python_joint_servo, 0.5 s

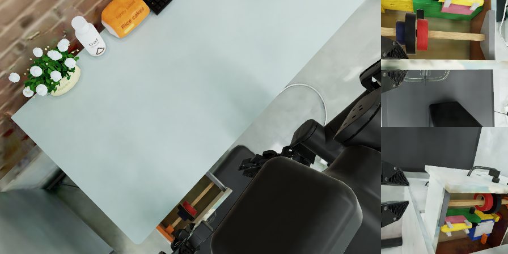R joints 2 -60 85 -109 15 19 -15, 79 -131 -109, 33 51 -79, 92 1 39, 25. L joints -4 59 -80 -119 -4 41 -12, 63 148 -124, -1 -34 -94, -100 0 1, 15. Camera 199 22 998, 11 -12 -99, -73 -69 0
right.servo_j([0.029, -1.054, 1.488, -1.910, 0.258, 0.334, -0.270])
right.gripper.move(0.025)
left.servo_j([-0.078, 1.027, -1.400, -2.076, -0.066, 0.723, -0.210])
left.gripper.move(0.015)

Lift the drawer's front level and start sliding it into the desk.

right.gripper.move(0.026)
left.servo_j([-0.127, 1.014, -1.380, -2.065, -0.065, 0.723, -0.248])
left.gripper.move(0.000)
